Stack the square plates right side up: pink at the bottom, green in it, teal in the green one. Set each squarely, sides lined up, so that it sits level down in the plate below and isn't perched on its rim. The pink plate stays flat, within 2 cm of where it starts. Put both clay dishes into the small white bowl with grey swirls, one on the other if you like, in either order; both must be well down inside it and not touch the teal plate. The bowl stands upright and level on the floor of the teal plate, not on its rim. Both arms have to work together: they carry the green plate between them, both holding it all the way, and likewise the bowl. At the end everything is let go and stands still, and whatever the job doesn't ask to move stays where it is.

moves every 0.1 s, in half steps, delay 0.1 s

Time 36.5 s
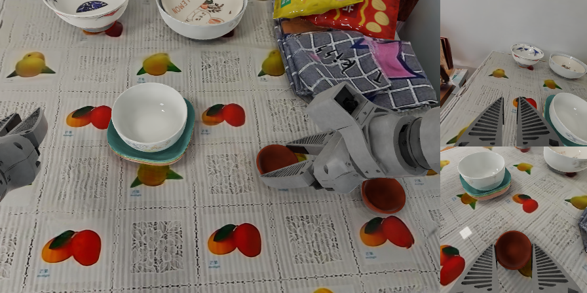C559 R531634324456584533561501579071e621561242 L434615330491555583596484521027e446584180

R424428524e446476556
R406424529e433470563
R403424537
R393438534
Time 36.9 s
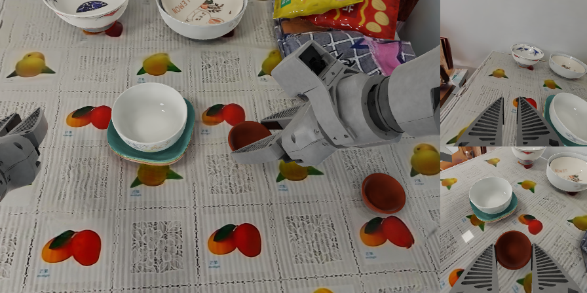C559 R516622328457584533562501579071e609557252 L434615330491555583596484521027e446584180

R388454528
R384474527e411460539
R381484529e411454535
R391478540504500504490
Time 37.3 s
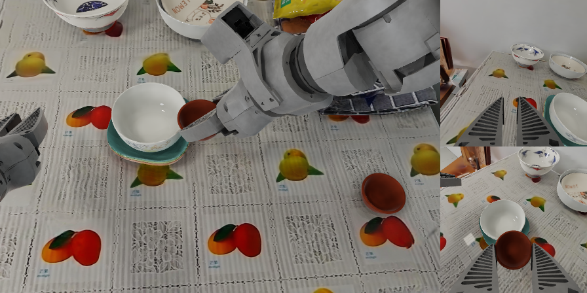C559 R493617334457584532561501579071e588551261 L434615330491555583596484521027e446584180

R399480533
R428488521
R449488514
R475492510
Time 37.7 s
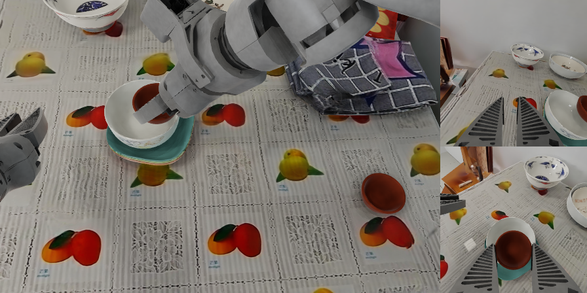C559 R479615338456583533561502579071e576545263 L434615330491555583596484521027e446584180

R490494505e500488506
R498496504e506492506
R501492508
R500494506
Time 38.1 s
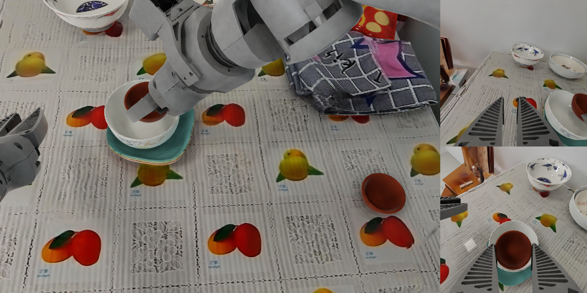C559 R477615339456583533561501579071e574544264 L434615330491555583596484521027e446584180

R500494504
R498496504
R498496504
hold
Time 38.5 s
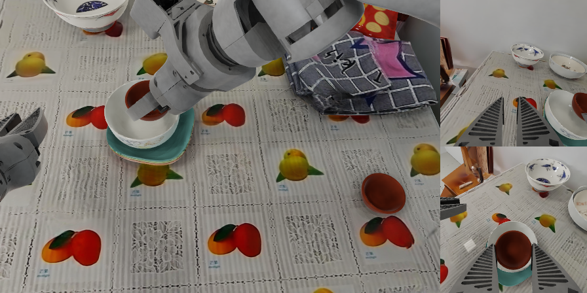C559 R477614339456583533561501579071e574543264 L434615330491555583596484521027e446584180

hold
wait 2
R485508509
R471518518500500496490
R477538512
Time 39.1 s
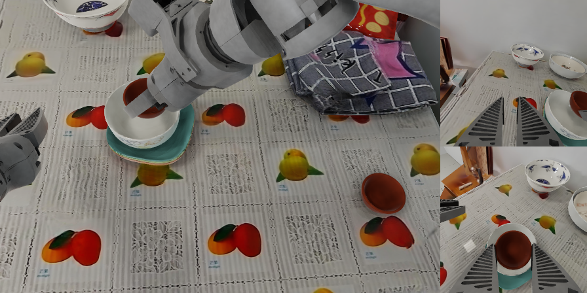C559 R476615341456583533561501579071e573543264 L434615330491555583596484521027e446584180

R488550503
R500554498
R501552492
R498538494
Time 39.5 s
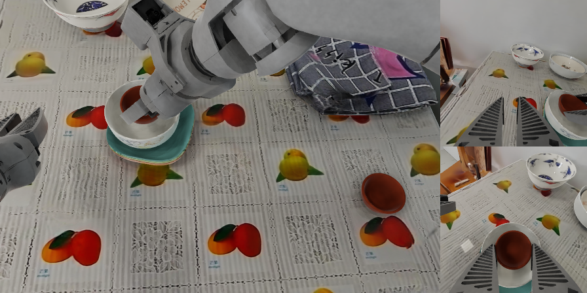C559 R474623343457583534561500579071e568543262 L434615330491555583596484521027e446584180

R500530494
R500520494
R502516494500500500504
R500512494500500500514
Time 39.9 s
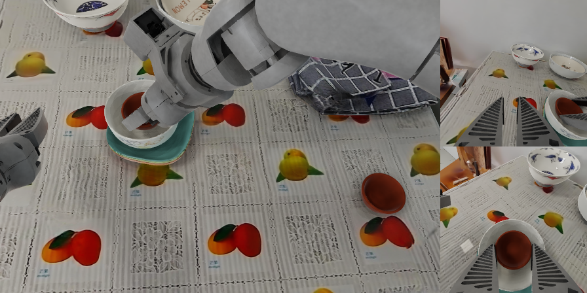C559 R473627343456583534561500579071e567545261 L434615330491555583596484521027e446584180

R502510494500500500508
R502506496498500500505
R502506496
R502506498
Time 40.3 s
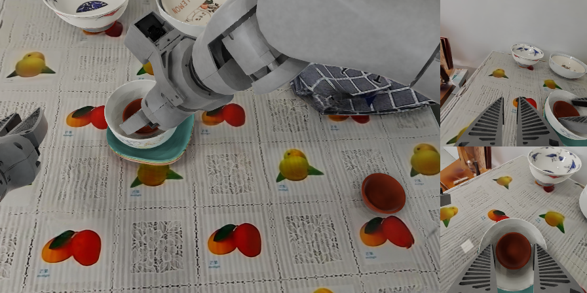C559 R473628342456583534561500579079e568546261 L434615330491555583596484521027e446584180

hold
hold
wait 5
R500490500
R500484500
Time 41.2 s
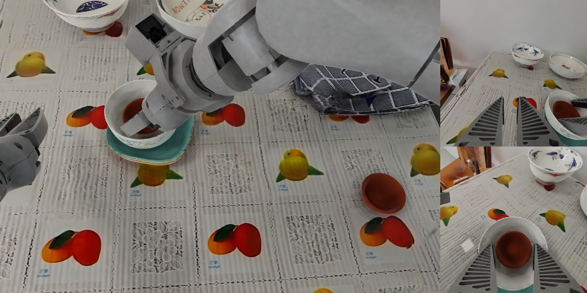C559 R473628342456583533561500579079e568545261 L434615330491555583596484521027e446584180

R500466498
R502450498
R516442495
R531442492502500502500
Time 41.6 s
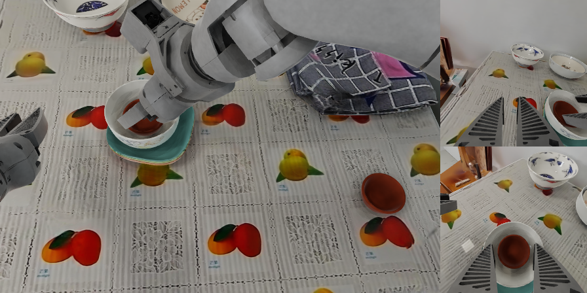C559 R474622342456583534561500579079e570544262 L434615330491555583596484521027e446584180

R561458485504502502507
R586476474502502504507
R609494466502502504511
R621498467504504504508
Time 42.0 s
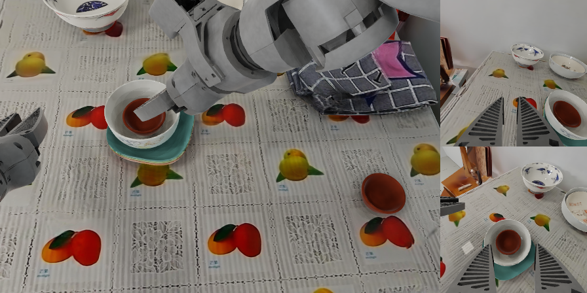C559 R485612339454581536562500579086e585547263 L434615330491555583596484521027e446584180

R613504466502504504510
R603506470502502504507e615510466
R574504479500502502505e584496476
R551502490
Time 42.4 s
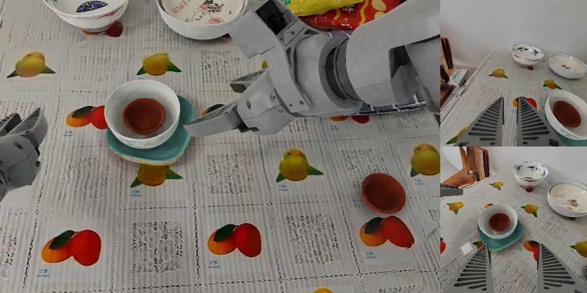C559 R506611333452578539563500578097e607552257 L434615330491555583596484521027e446584180

R523502494
R506502494
R498500494
R498500496
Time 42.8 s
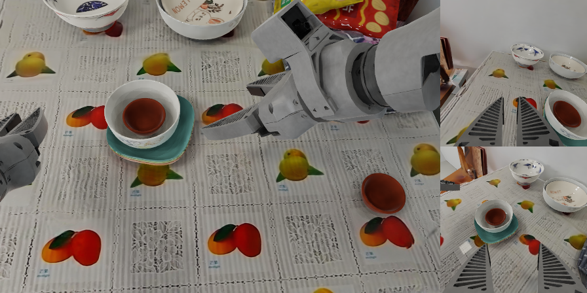C559 R508611333452579539563500577098e611551256 L434615330491555583596484521027e446584180

R498500496
hold
hold
hold
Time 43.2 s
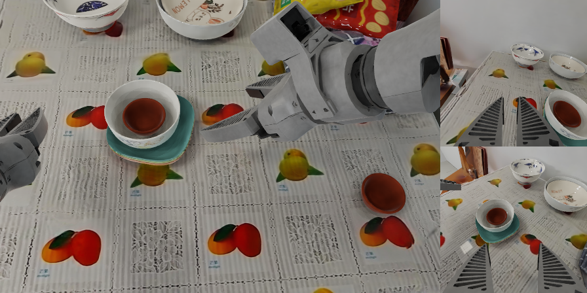C559 R508612332452579539563500577098e611551256 L434615330491555583596484521027e446584180

hold
R498498500502500502500e504506494
R494498498502500506500e505514488
R492498497501498510500e505522480
R490500493501496512500e506532472
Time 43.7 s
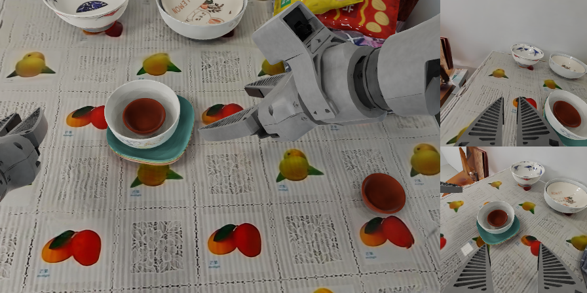C559 R507610332450577540563502578098e612553254 L434615330491555583596484521027e446584180

R495502490501494514500e509540465
R505506486501494516500e511548455
R521512486499496516500e514552445
R535520483499496512500e517552437
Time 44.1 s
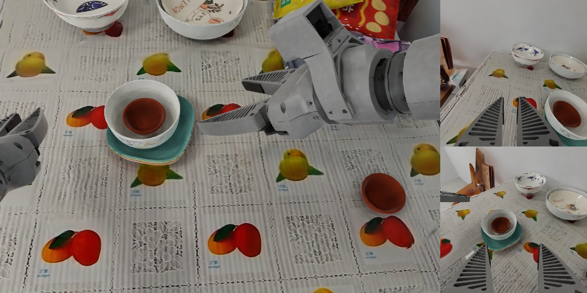C559 R507608333440569540560507580098e614560247 L434615330491555583596484521027e446584180

R556528480499498510500e519552429
R576538476500500506500e524550420
R597550469e527546414
R611554462498500496500e527538412
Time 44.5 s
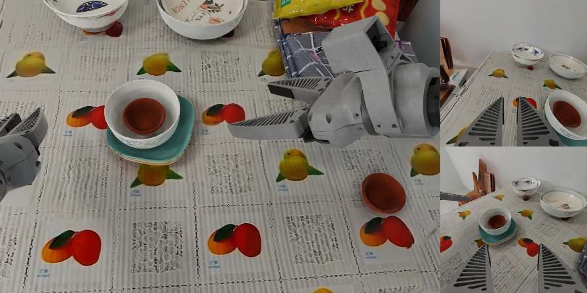C559 R520609332435564541559509580098e618569234 L434615330491555583596484521027e446584180

R624560455497502492500e529532410
R632564448495502488500e529524412
R635562442493504485500e528516416
R631558438491504483500e528510420
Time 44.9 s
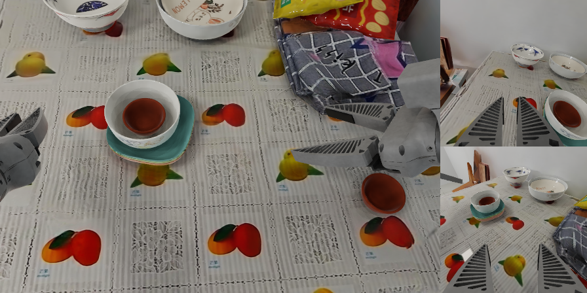C559 R549618326440568543561504579098e624575216 L434615330491555583596484521027e446584180

R625554433491504483500e525504428
R613546438491504485500e521502435
R591538443491502485500e518498449
R565526457493500489500e513498465
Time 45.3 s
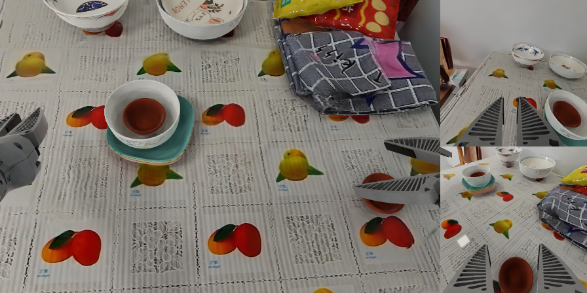C559 R569625316448575541563501577098e628576205 L434615330491555583596484521027e446584180

R540516473494502494500e508498479
R519508487e503500488
R506504494
R506502498
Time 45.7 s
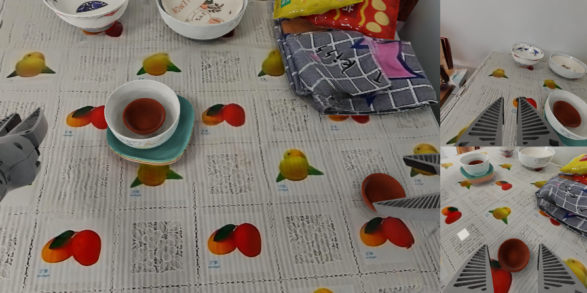C559 R576627312451578539564501577098e629576201 L434615330491555583596484521027e446584180

R504502498
R504502498
R504502498
hold
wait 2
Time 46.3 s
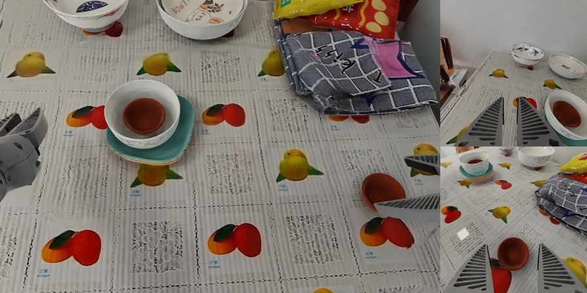C559 R576627312452578539564501577098e629576201 L434615330491555583596484521027e446584180

hold
R500512500
R500524500
R500534500502498500496
R494540498
R494538496500498500495
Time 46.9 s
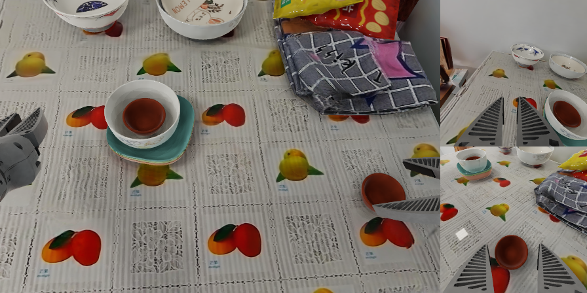C559 R577631312452578540564501577095e628576200 L434615330491555583596484521027e446584180

R494530496
R496520498
R494514498
R494510498500498500471
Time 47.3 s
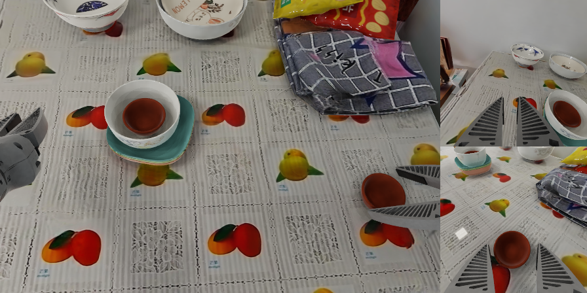C559 R577636312452578540564501577092e627577198 L434615330491555583596484521027e446584180

R494506498500498500471
R496504500500498500487
R494504498500498500494
R494504498500498500493
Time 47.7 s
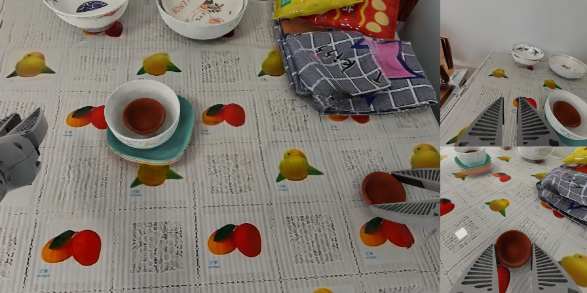C559 R577636312452578540564501577070e627577198 L434615330491555583596484521027e446584180

R496504498500500500493
R496504498
R496504498
R498504498
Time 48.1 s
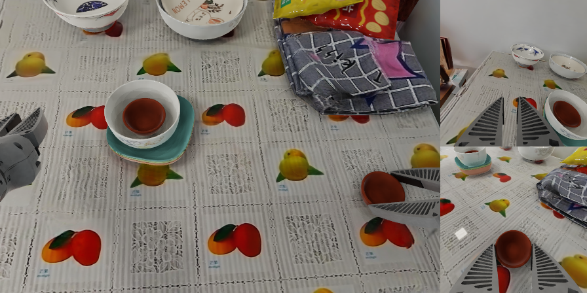C559 R577636312452578540564500577070e627577198 L434615330491555583596484521027e446584180

R498504498
R498504498
R498504498
R498504498
R498504498
R498498498
R498490498
R484476501500498500490
R471464508500496500490
R445456518500492500504
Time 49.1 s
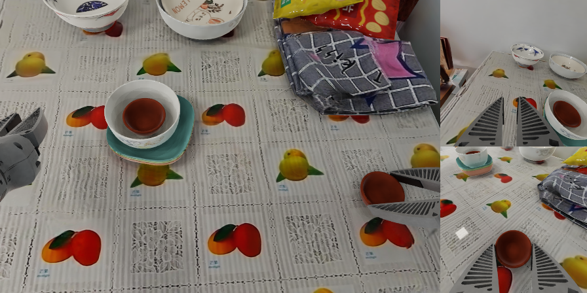C559 R575634311452578539563501577070e627577200 L434615330491555583596484521027e446584180

R426454527502492500500
R411452537504490500500
R403454543504490500490
R402452547504490500490
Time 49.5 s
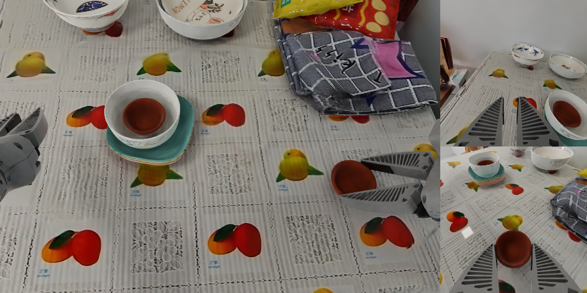C559 R559629314449579535557501582070e624577210 L434615330491555583596484521027e446584180

R404450549504490502504
R402452549504490502500
R400454547502490500500
R398452545502490500490
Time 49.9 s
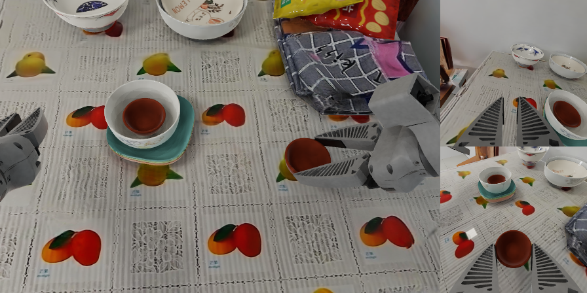C559 R539623320446579530551501586070e615576226 L434615330491555583596484521027e446584180

R400448547504490502490
R397452542504490502504
R397454540502490502500
R395456540502488502500
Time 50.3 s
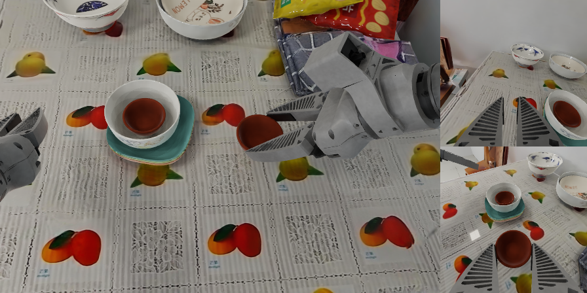C559 R519617327444579526544501590070e603571240 L434615330491555583596484521027e446584180

R397456542502488500490
R393462540504488500490
R391466540504488502504
R391480536502488502500
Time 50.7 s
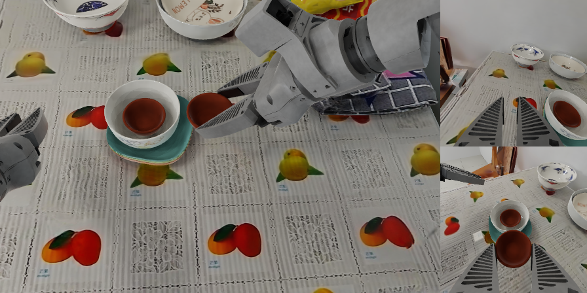C559 R500612333443579522537501593070e588564250 L434615330491555583596484521027e446584180

R391488536502488502500
R401496533504488502500
R414498530504490502500
R438498521502494502500
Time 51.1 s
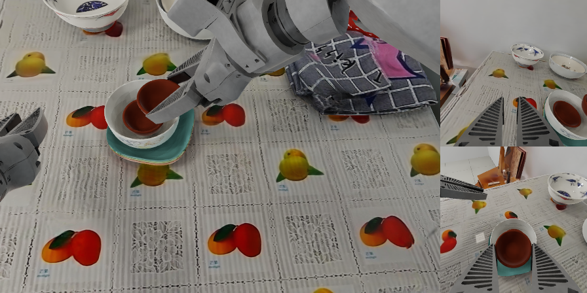C559 R481613339441579517529501596070e573556256 L434615330491555583596484521027e446584180

R455494515502496502500
R475494508
R488492503
R496492504
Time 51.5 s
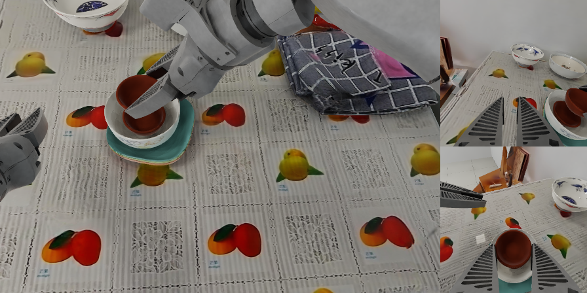C559 R474614341440578516527501596070e566552257 L434615330491555583596484521027e446584180

R496494504
R496494504
R496494502
R498494502
R498496502
hold
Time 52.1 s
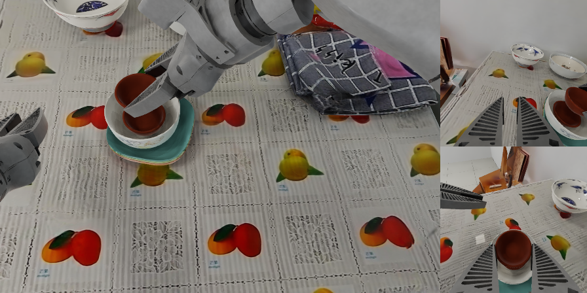C559 R474613341440578517527501596070e566551257 L434615330491555583596484521027e446584180

hold
hold
R500516500
R500530500500500498490
R502546496498500498504
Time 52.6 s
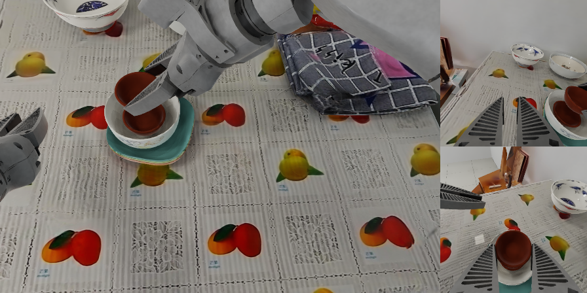C559 R474614342440578517527500596070e565551257 L434615330491555583596484521027e446584180

R502552496
R502546498
R500538496
R500528496
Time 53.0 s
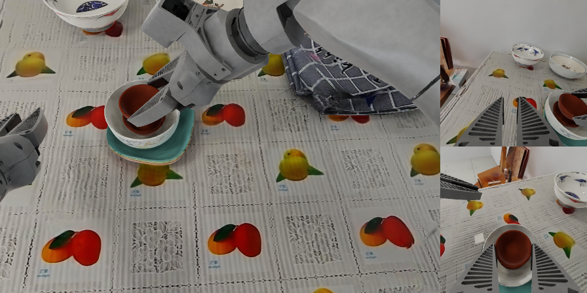C559 R474622342440578517527500596070e564552255 L434615330491555583596484521027e446584180

R502522496
R502516498
R502512498
R500510496500500500514
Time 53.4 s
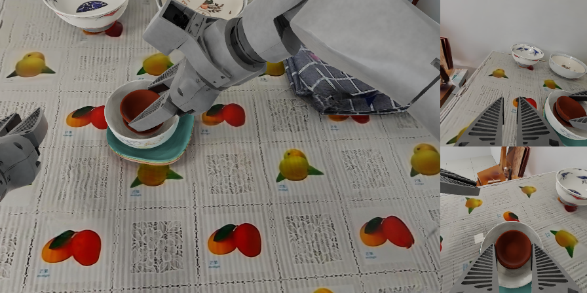C559 R474625342440578517527500596070e563553255 L434615330491555583596484521027e446584180

R500506496500500500509
R502506496500498500505
R504506500
R504506498
